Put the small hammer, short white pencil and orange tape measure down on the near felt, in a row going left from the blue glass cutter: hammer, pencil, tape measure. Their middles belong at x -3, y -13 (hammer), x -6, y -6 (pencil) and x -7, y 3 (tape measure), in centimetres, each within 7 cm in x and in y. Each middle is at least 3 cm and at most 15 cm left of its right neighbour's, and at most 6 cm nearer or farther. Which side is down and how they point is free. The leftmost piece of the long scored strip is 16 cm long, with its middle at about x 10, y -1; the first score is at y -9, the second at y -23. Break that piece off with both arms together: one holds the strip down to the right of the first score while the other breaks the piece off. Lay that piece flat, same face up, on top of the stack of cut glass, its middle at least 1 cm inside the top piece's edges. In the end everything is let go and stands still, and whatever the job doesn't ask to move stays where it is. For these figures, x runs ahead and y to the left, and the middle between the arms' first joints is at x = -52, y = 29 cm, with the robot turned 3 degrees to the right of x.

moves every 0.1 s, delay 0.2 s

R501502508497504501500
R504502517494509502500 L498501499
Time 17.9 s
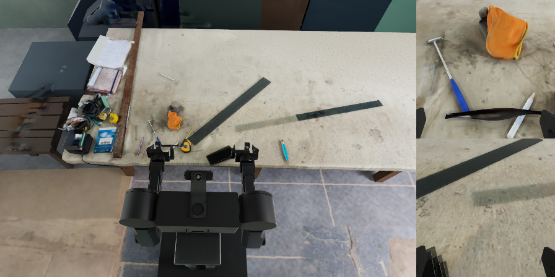C560 R553797414499535594600500501099e564796294 L438798414501537593600501498099e426795294

R501503530492512504500 L498500499
R500503536491513505500
R501506537490514505493
R502508536490514504493
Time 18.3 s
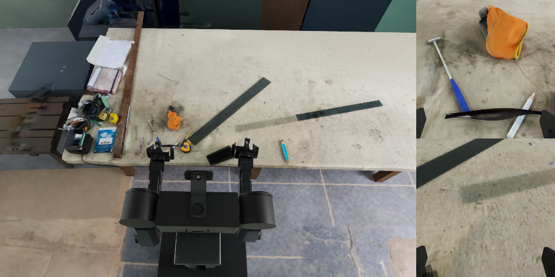C560 R554799419510545589599501489099e559797302 L438798414501537593600501498099e426795294

R501509536489514505493e485492552
R503510535488515505500e489488553
R502509536489514503500
R496509537489513504500
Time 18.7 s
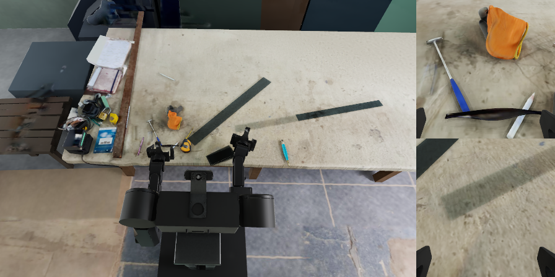C560 R557802431524559577594503467091e550795321 L438798414501537593600501498099e426795294

R495512535488513505494
R501513534487514505494e495472556
R504515533487515504494e500466557
R503515532488512502500
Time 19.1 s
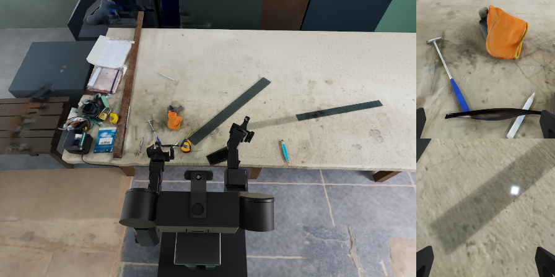C560 R557804443534570563588501452088e546789339 L438798414501537593600501498099e426795294

R502511522491507501500
R501515513492506502500
R500517510494506503500
R497519509494505503500
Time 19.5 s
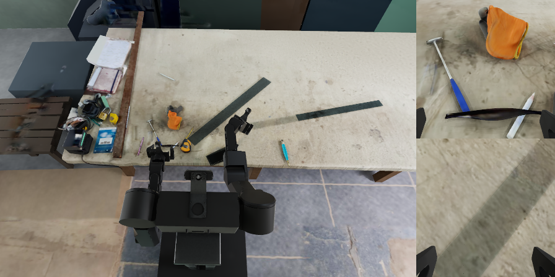C560 R559808455541579546578496437082e546776359 L438798414501537593600501498099e426795294

R496510510496504502500e502478522
R495507506497503502500e503482517
R502501503498500498500
R505499501
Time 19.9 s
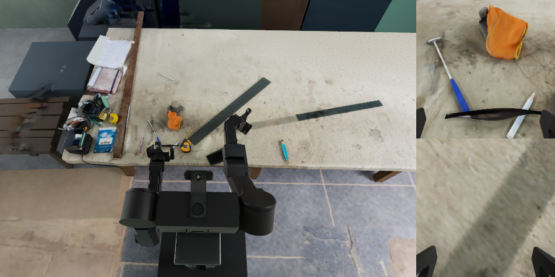C560 R558814458539584538574496432082e545770366 L438798414501537593600501498099e426795294

R506497502
R506497502
R506500502
R506502502
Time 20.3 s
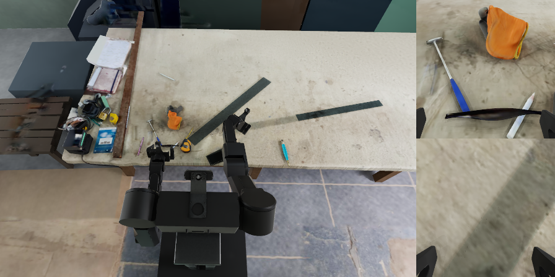C560 R557815458540584537574495433082e545769367 L438798414501537593600501498099e426795294

R506504501
R506506500
R506506500
R506508499
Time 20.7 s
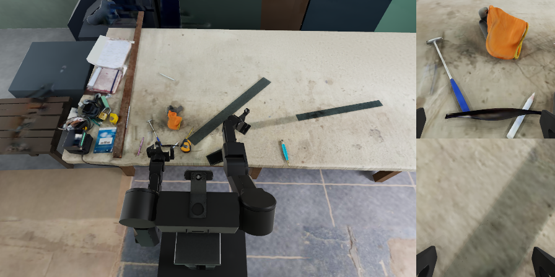C560 R557816458540583538574495433082e545768367 L438798414501537593600501498099e426795294

R505508497
R505507496
R505507495
R505507495
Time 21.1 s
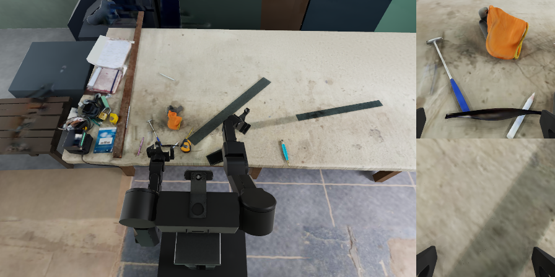C560 R557816459541582539574495433082e545767368 L438798414501537593600501498099e426795294

R505507496
R505507496e505499501
R505507496
R506505496
R504503498
R504503498
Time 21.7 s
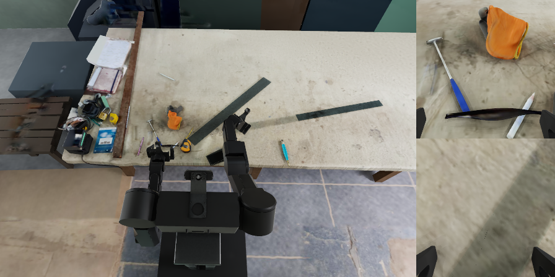C560 R557816459540583539573496432082e546767369 L438798414501537593600501498099e426795294

R504503498
R504503498
R504503497
R504503497
R504503498
R503503498
R503503498
R503503498
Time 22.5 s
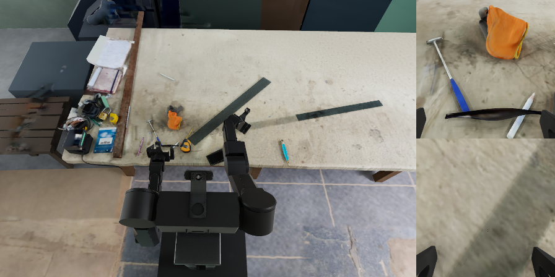C560 R557816460540583539573496432082e546767369 L438798414501537593600501498099e426795294

R502506494499503499500
R501508491499505499500
R498509488498505500500
R495510486498505502500
R493510484499505502500
R492510482499505502500
